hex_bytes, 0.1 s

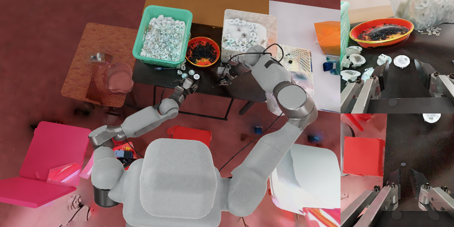R 283 1092 579, -36 93 4, 10 0 99, 18. L 156 1107 621, 49 39 78, 84 0 -54, 46. Camera 1139, 1 94 34, 100 -1 0

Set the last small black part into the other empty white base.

8037F18218257F07AFD2D7FE807805800800800885
